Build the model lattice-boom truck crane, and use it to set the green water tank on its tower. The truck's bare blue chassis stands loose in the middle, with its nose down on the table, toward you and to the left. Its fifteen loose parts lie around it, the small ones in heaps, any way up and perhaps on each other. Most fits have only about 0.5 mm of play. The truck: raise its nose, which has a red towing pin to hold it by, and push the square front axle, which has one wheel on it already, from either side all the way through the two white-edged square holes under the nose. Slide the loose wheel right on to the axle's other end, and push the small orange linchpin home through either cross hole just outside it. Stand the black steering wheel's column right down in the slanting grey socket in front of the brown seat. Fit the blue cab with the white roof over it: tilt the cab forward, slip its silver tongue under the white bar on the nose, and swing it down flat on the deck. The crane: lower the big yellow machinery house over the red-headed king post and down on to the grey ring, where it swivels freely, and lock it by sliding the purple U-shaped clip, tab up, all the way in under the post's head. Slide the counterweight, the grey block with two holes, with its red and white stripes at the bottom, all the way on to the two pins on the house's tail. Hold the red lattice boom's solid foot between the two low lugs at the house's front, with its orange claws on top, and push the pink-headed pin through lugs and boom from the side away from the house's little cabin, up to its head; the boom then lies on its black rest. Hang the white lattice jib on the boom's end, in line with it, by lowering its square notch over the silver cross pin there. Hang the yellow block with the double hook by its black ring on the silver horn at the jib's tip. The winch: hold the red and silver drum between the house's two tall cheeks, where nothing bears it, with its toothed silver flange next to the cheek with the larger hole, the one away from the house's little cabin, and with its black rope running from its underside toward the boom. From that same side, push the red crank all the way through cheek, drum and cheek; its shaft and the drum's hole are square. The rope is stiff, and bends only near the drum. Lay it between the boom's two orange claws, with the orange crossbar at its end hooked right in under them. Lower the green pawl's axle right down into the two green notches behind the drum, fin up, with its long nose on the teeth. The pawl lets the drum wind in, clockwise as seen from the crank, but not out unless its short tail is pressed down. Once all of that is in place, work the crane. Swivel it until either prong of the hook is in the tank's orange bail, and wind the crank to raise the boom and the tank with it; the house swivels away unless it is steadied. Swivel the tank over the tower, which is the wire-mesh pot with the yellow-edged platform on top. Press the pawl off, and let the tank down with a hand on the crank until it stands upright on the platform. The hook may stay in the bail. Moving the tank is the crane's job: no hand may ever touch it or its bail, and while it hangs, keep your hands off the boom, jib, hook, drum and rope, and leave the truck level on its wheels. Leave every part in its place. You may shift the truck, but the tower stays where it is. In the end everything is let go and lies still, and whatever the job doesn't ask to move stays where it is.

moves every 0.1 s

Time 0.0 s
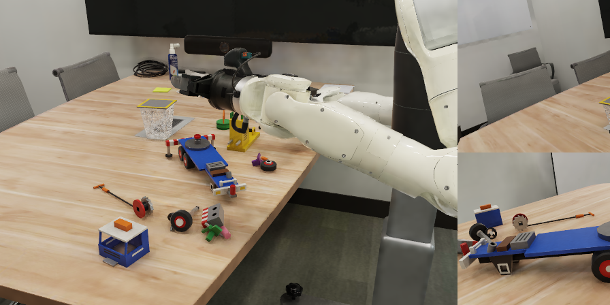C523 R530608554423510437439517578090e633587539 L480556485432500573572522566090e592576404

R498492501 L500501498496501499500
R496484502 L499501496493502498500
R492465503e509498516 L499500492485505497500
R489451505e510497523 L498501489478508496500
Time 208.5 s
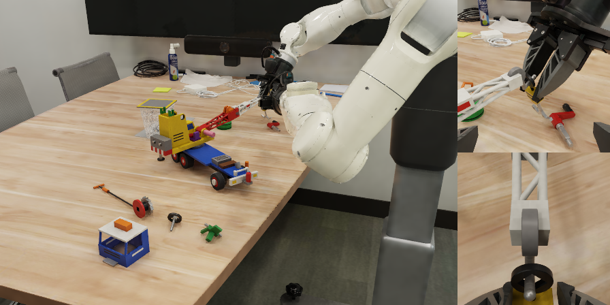C523 R529609615454576454427498568021e616520609 L535595583485525596599500515070e547576443

R498504497491500508490
R499504497491500507490
R499504497492500507490
R500503498496500504490
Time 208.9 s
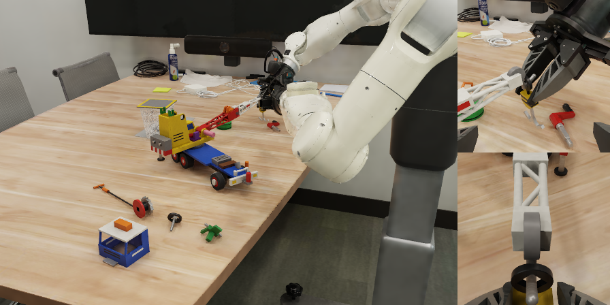C523 R528610614447565446427498569021e614525608 L535595583485525596599500515070e547576443

R502503500
hold
hold
hold
R500500500500500500514
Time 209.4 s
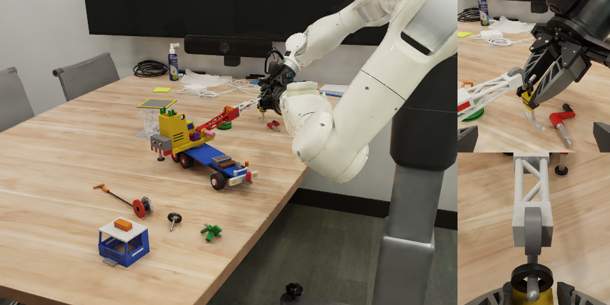C523 R528610613447565445427498569023e614525608 L535595583485525596599500515070e547576443

R500500500500500500508
hold
hold
hold
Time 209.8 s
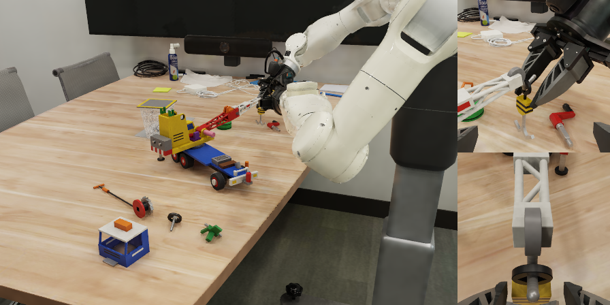C523 R528610613447565445427498569029e614525608 L535595583485525596599500515070e547576443

hold
hold
hold
hold
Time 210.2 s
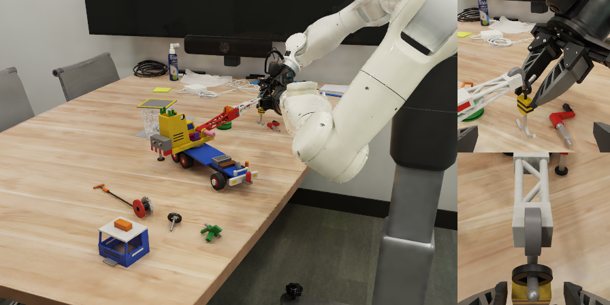C523 R528610613447565445427498569029e614525608 L535595583485525596599500515070e547576443

R507492507
R513484514
R515479519
R515479518
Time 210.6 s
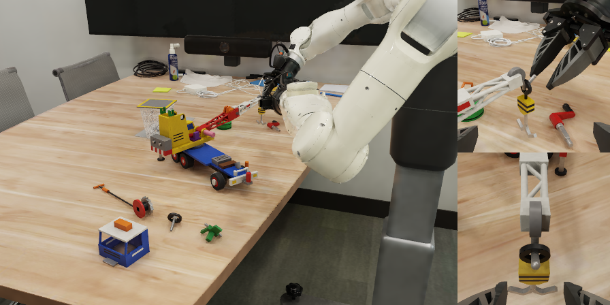C523 R532606617447565445427498568029e617523609 L535595583485525596599500515070e547576443

R508487512
R501496505
hold
hold
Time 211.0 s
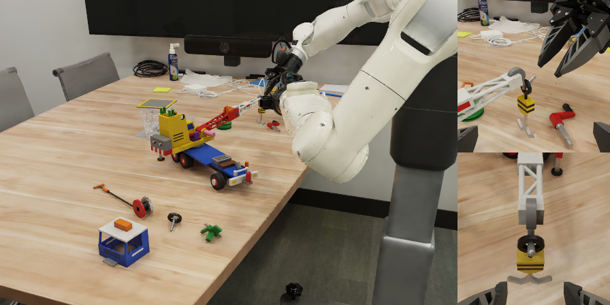C523 R534603621447565446427498569029e620522609 L535595583485525596599500515070e546575442

R497495496501504499487 L497501495498501504477
R495491493502507497487 L495502490496503507477
R491479486503514495493 L488502479494507515487
R486471480504522493500 L483503470492511521500
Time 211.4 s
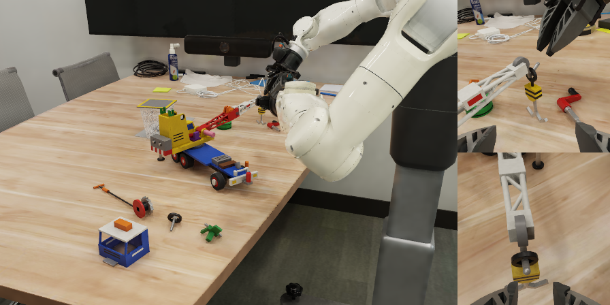C523 R533600619444570456438500578017e627519609 L533596578487529595599512510048e543573439

R482467471504524494500 L478505465489512524500
R480469468505524495500 L478505464489512526500
R478478464505525496500 L479505464490513526500
R477485462504526497500 L480506463490514525500
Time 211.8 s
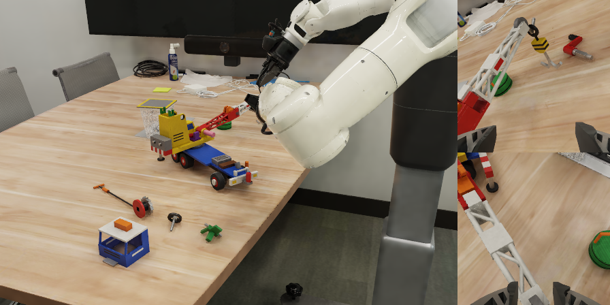C523 R525589609439578486474498597017e638517607 L525599564491540591588547488048e533561427

R478494459504525498500 L478505463490514524500
R477498458505526498500 L478505463490515524500e493475475
R479507457505529498500 L478505463490516524500e497477476
R479513456505532499500e432510501 L478505463491516523500
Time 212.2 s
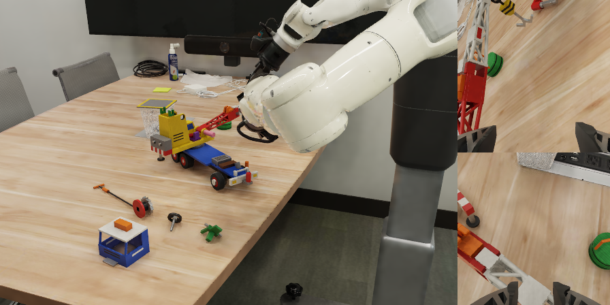C523 R514588595439578516514491599017e624517608 L515602546496552585556572459048e530548416

R483525458506534500500e422519495 L478505463491517523500
R486534459506534501500e415527485 L478507463491518522500
R489541462505531502500e418532475 L476506463491518521500
R489540469505525504500 L476507462491518521500
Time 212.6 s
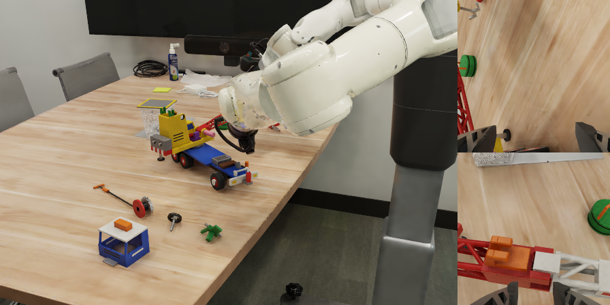C523 R508599582450572549558486580017e595526603 L507604531500562579517577439048e529539409

R488526490504517503500 L476506462492519521500
R488517498502508500500 L476506462492519520500
R487505511501501500500 L475506462493520519500
R486502511500494500500e500490502 L476506463493521519500e505495491
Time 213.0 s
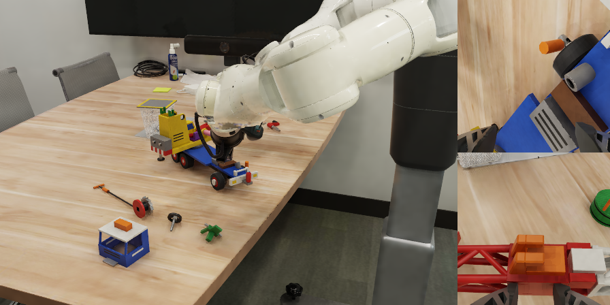C523 R502605582453570554565485575017e585530597 L499607516504571570474569432048e530534404

R486499517500490500500e507486507 L476506462493521518500e504497493
R486499518501487500500 L477505463494522517500
R486499518501488500500 L475505462494522517500
R486500515501488500500 L476505463494523516500
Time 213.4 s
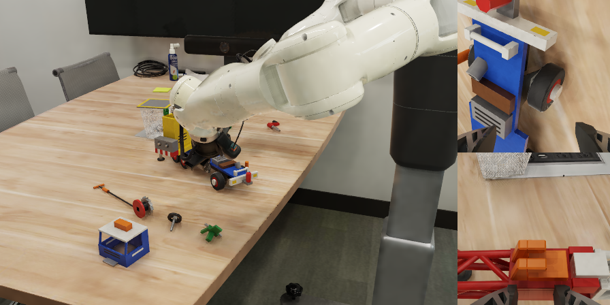C523 R496605587444570544549485586017e589526600 L490610501507579562435551443048e531532403

R488499512500490500500 L476506463494523515500
R492500510500493500500 L476506463494524515500
R494499508501495500500 L476505463495524514500
R496499506501496500500 L477505463495525513500
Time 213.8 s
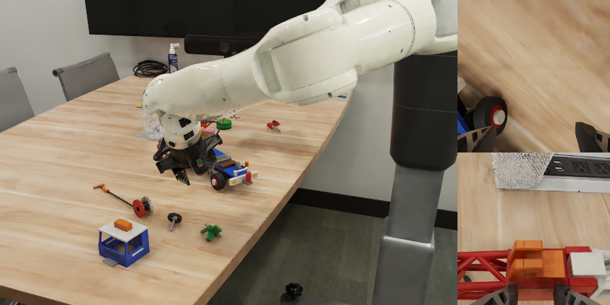C523 R492605590439570538540485591017e591525601 L481612485511585552409530470048e529528404

R497499504 L477506463495525512500
R499500504 L477506464495525512500
R509490497 L479505467495521510500
R518479490 L482504472496518509500
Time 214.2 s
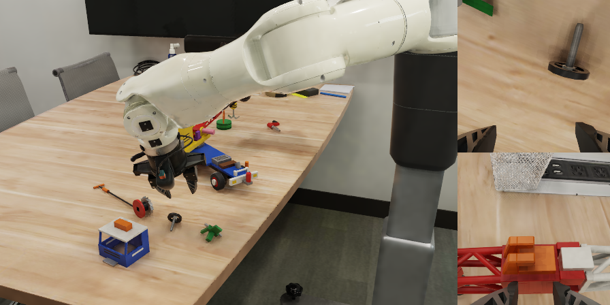C523 R495602589439570538539484591017e593524602 L474615471514590541401514503048e526525408

R512485491 L486503479497515507500
R503494497 L489502483498512505500
L492501489499507504500
L494500492499504503500
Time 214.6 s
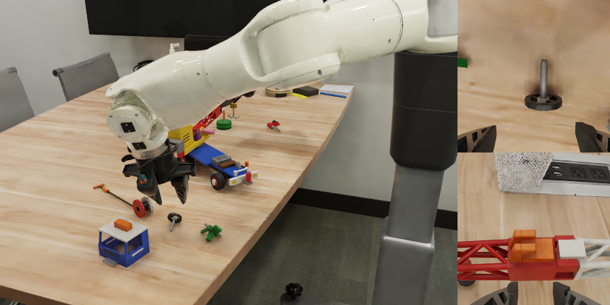C523 R496600588439570538539485591017e595522603 L470616465513592537402507518048e525525410

L497499497
L498499499
hold
hold
L500510504
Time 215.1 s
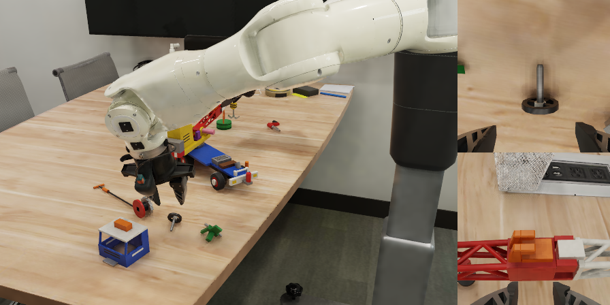C523 R496600588439570538539485591017e595522603 L469617465513592536402506519048e525525411

L501519508500499500500
L502522509
L501517506
L501514505
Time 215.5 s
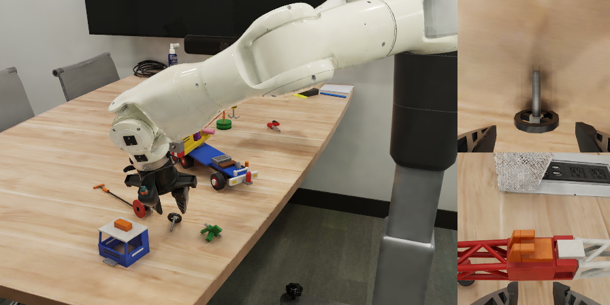C523 R496600588439570538539485591017e595522603 L470623468513592536402506518048e523528414

L501511504
L501508503
L501506503
L501507503
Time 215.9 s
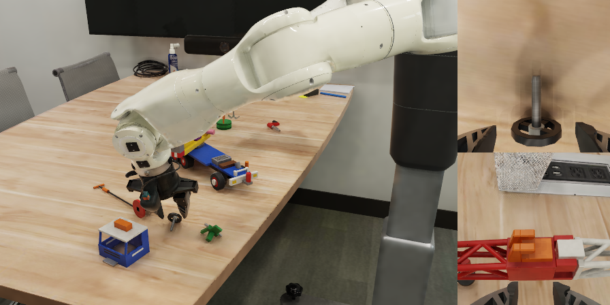C523 R496600588439570538539485591017e595522603 L470627469513592536402506518048e523530416

L501507503
L501507502
L500506502
L500504501500500499472
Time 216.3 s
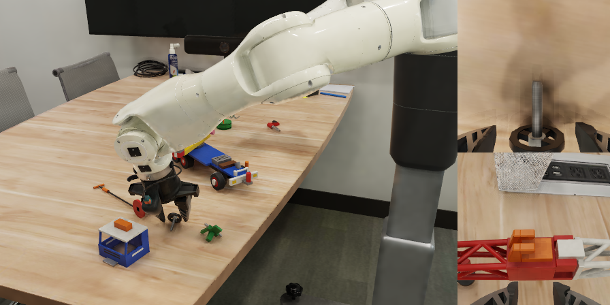C523 R496600588439570538539485591017e595522603 L471630470513592536402507518042e523531417

L500501501500500499472
L500500500500499500484
L500500500500499500489
L500500500500500500489
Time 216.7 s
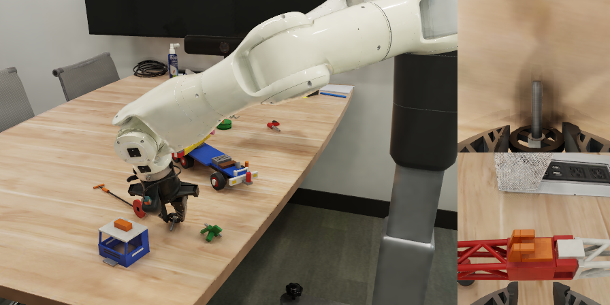C523 R496600588439570538539485591017e595522603 L471630470513592536402507518031e523531417

L500500500500500500489
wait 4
R503501493499495500540 L502487504501499500490
R505502486498492501540 L504475507502498499490
R512505472496484502539 L513472526510495498490
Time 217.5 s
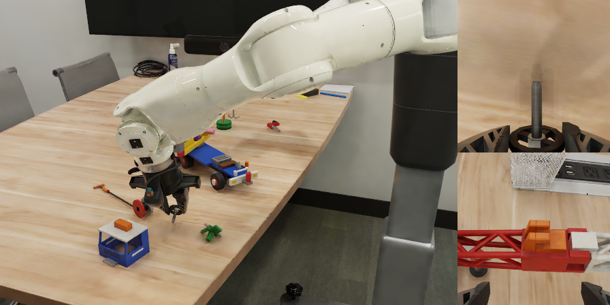C523 R498600583435570530530487595055e598522604 L472624473513591540401507515031e524529414

R518507459495477502520 L523477542516492497490
R525509453495474502508 L530481548518490495490
R524508449494473503500 L531481550519490494490
R525509449494473504500 L532481551519490495490
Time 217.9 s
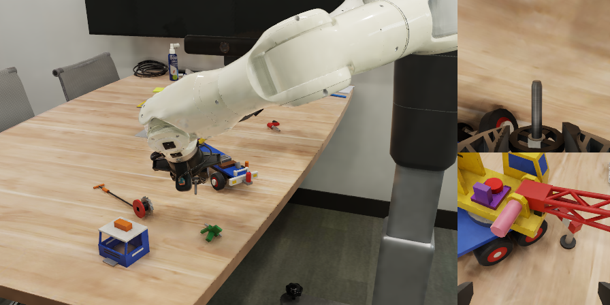C523 R507603563426567497492495600069e608522607 L483615493510576564401511502031e528530406

R525509450494473505500e522509503 L532481550518490495490
R526510452495474506500e518511502 L533481550518490494490
R524509454495476507500 L532481550519490495490e510518493
R521509459495479507500 L531483547518490495490e509520496
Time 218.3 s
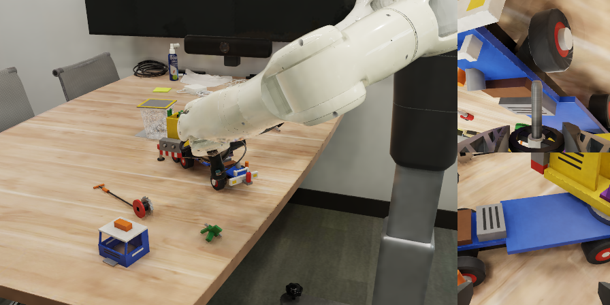C523 R516606543427558464456500590069e614525608 L494608513502556583402519490031e532535403

R519508465496482506500 L529483544517491495490
R515507473497486504500 L521491529511495497490
R511505477497488503500 L515499515506497498490
R507504486498492503500 L506503504503498499490
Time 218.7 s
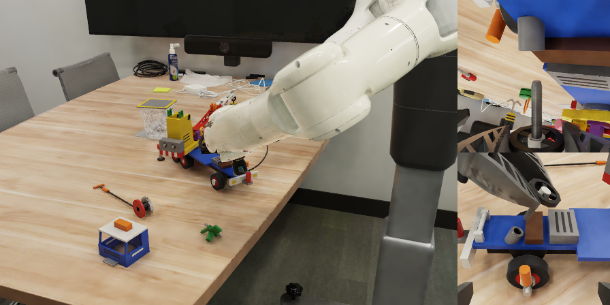C523 R522607533432551448440500580069e614527608 L501605523497544590404525485031e533540403

R505504491499495502500 L505505500
R503503495 L501504498
R500501497 L501503499
hold
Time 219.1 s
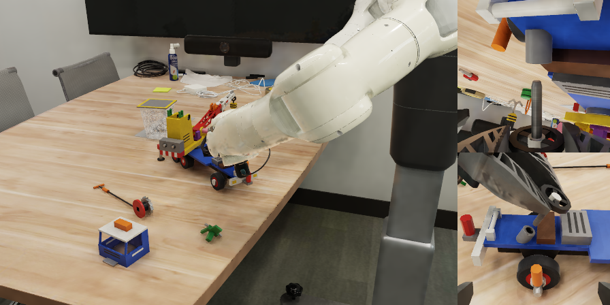C523 R523608531433550446437500578069e613527608 L502606523497543590404525485031e534540403

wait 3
L500503498
L501505497
L501504497
hold
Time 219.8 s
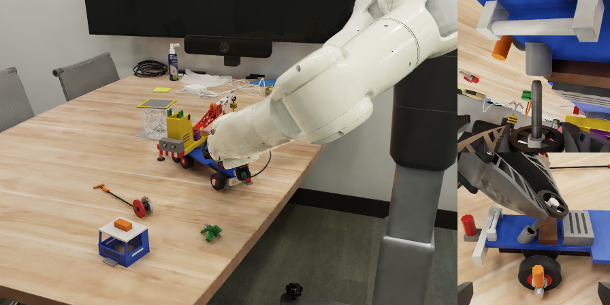C523 R523608531433550445437500578069e613527607 L503608523497543590404525485031e534541403

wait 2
L500501499
L500502498
L500502499
hold
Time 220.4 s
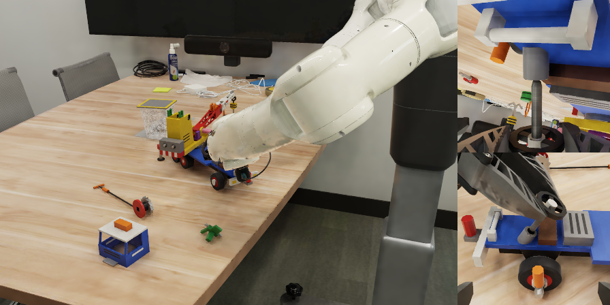C523 R523608531433550445437500578069e613527607 L503608522497543590404525485031e534541403

hold
hold
L501502499
L502504498499500500490
L503506497
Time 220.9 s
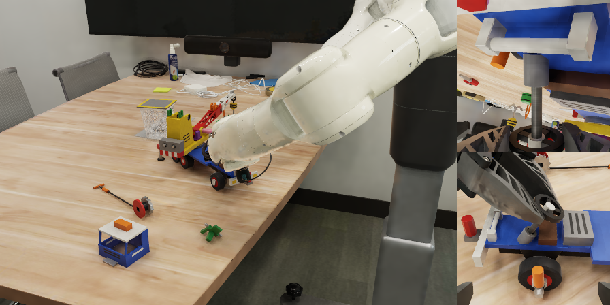C523 R523608531433550445437500578069e613527607 L503609522497543590404525485031e534541403

L502506497
L502505498
L502506497
L502507496
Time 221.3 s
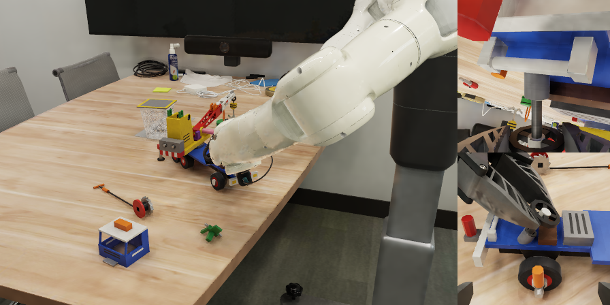C523 R523608531433550445437500578069e613527607 L504611521497544590404525485031e535541403

L502506497
L501503498
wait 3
L500500500
hold
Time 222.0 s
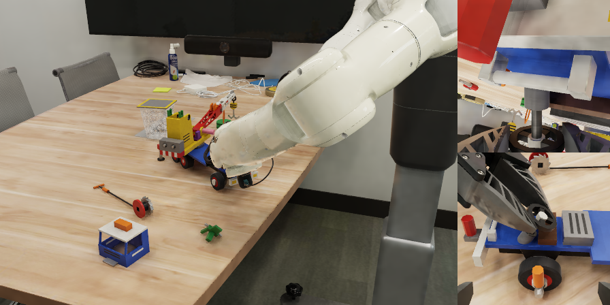C523 R523608531433550445437500578069e613527607 L504612520497544590404525485031e535542403

L500500500500500500514
L500500500500500500508
hold
hold
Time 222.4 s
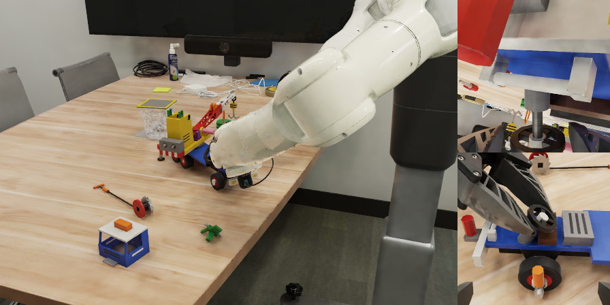C523 R523608531433550445437500578069e613527607 L504612520497544590404525485039e535541402

hold
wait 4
L500493487
L500487474
L494485466497501502500
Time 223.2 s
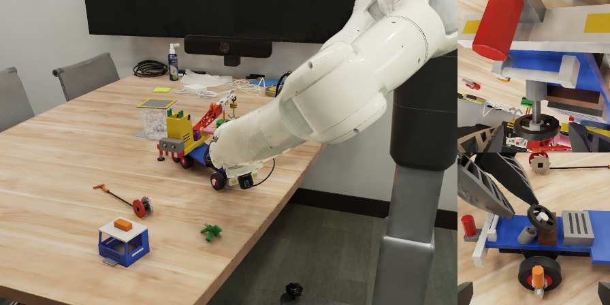C523 R523608531433550445437500578069e613527607 L504609513498545589404525485039e537538398

L491485466495503504500
L475489460487507509500
L462494454479511513500
L452492452478511515500
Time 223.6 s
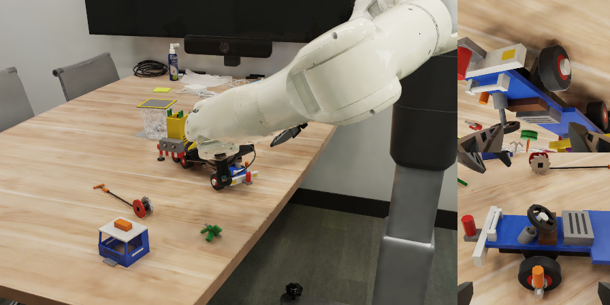C523 R523608531433550445437500578069e613527607 L494606495502564577401509494039e539530393

L453492452478511514500
L454494451478512513511
L454494452478513512511
L455494452478514510507
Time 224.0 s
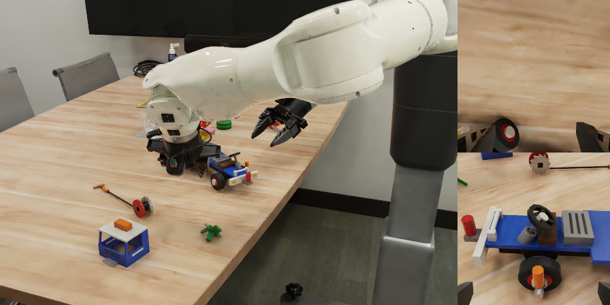C523 R523608531433550445437500578069e613527607 L477605474501586551401493515049e534525397

L455493452478516508500e480495523
L456494453478516506500e478495529
L456494456479515505500
L462495460481514505500
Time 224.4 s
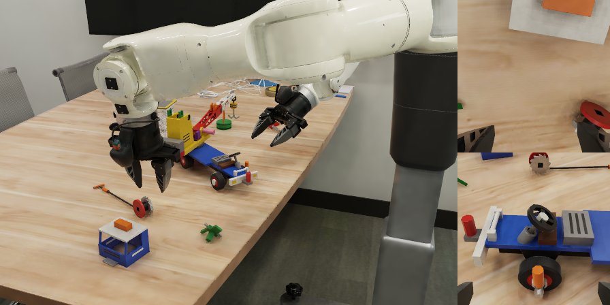C523 R523608531433550445437500578069e613527607 L460603454502598520409494541050e526522408

L467496465484512504500
L475497472487510502500
L480497478489507502500e489488524
L486498485493504502500e493486517
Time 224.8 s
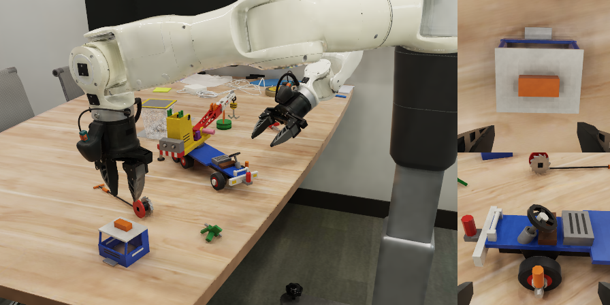C523 R523608531433550445437500578069e613527607 L451602444501600503416499554050e521519418

L490498488495503502500
L496499494
L498499499
hold
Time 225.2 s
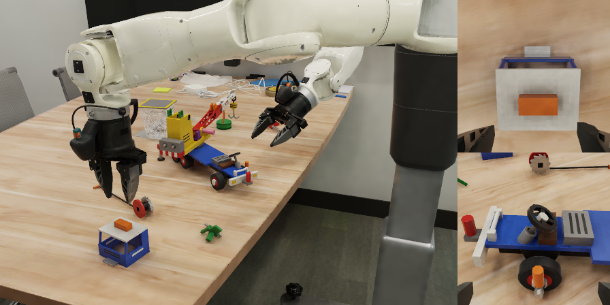C523 R523608531433550445437500578069e613527607 L449602442500600500417500555050e520518420

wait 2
L500512501
L499522501
L501524500
L501519500e496503512
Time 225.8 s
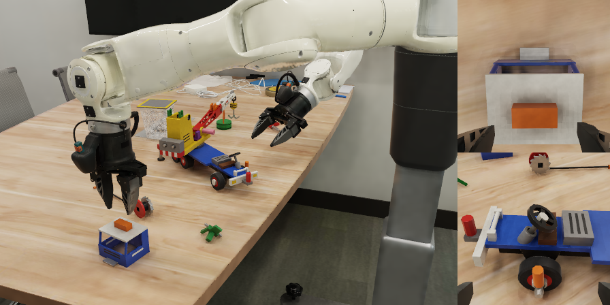C523 R523608531433550445437500578069e613527607 L449608442499600500417499556050e520521422

L501515500e497500512
L500511496
L499508499
L501508500
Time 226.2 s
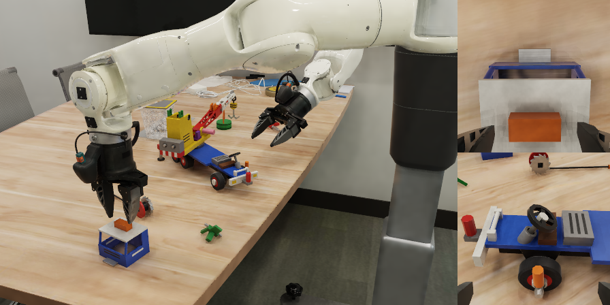C523 R523608531433550445437500578069e613527607 L449613442499600500417500556050e519521425

L501508500
L501508500e498502509
L500508501e498502510
L499506498
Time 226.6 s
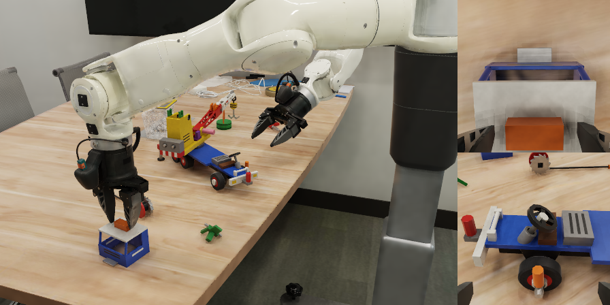C523 R523608531433550445437500578069e613527607 L449616442499600500417500556050e518522427

L500504499500500499472
L501502500500500499472
L500500500500500500484
L500500501500500500490
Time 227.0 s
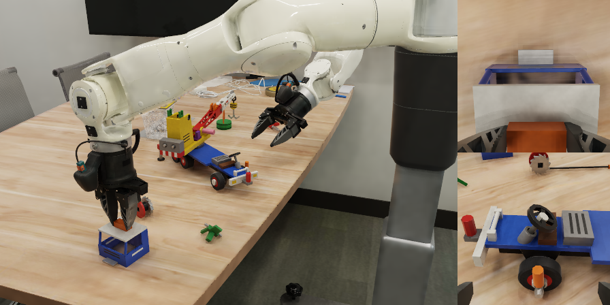C523 R523608531433550445437500578069e612528607 L449617442500600500417500556034e518522427

L500500501500500500490
L500500500500500500490
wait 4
R499502499499497501500 L503488504501498500490
R498503497497494503500 L506475507501496500490
R496509496493488506500 L516472525502489501490
R495513493490482508500 L528478541503483501490
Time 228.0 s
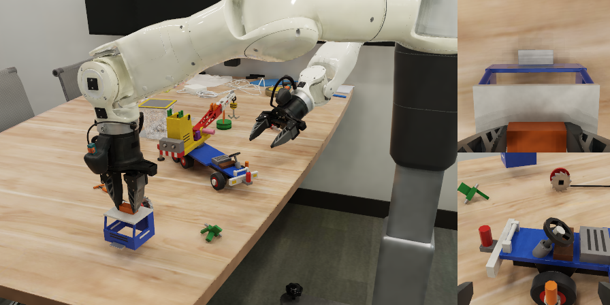C523 R522609528439540432426502567069e609530606 L453609448499600501410499543034e520515421

R494516497492484508500 L536482551504482500490
R494514497493486507500 L537482551504480501490
R497510498495490505500 L537481551504480501490
R496507500497495503500 L538481551505480501490
